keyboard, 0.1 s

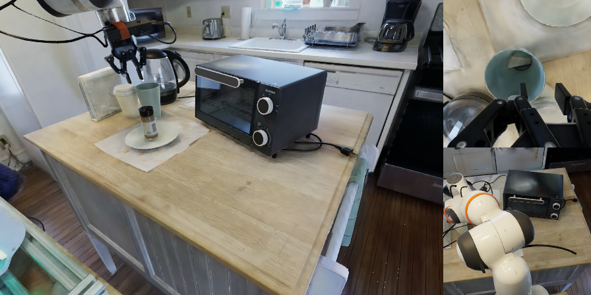R -315 230 843, 10 99 6, -77 11 -63, 40. Camera 395, -2 53 85, 100 4 0

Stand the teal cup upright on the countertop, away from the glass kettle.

> d1 f10 x1
